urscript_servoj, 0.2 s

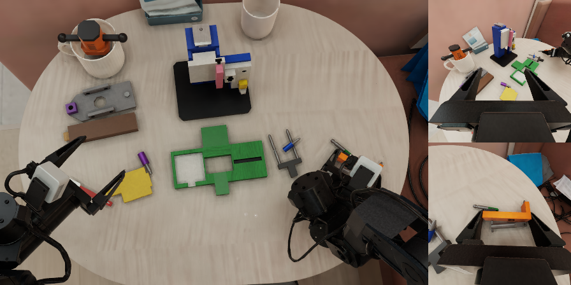R joints 33 124 -25 -42 -55 53, 334 -266 11, 69 -52 -51, -60 -80 0, 83. L joints -5 97 -14 -69 -37 11, 340 202 174, 73 -65 -22, -67 -74 0, 87. Camera 159 26 910, 26 -1 -97, -6 -100 0
servoj([0.5708, 2.1705, -0.4426, -0.7295, -0.9683, 0.9246]) # right
rq_move(46) # right
servoj([-0.0813, 1.6988, -0.2440, -1.2119, -0.6393, 0.1882]) # left
rq_move(36) # left

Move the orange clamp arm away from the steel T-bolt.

servoj([0.5710, 2.1431, -0.4507, -0.7031, -0.9659, 0.9275]) # right
rq_move(150) # right
rq_move(34) # left
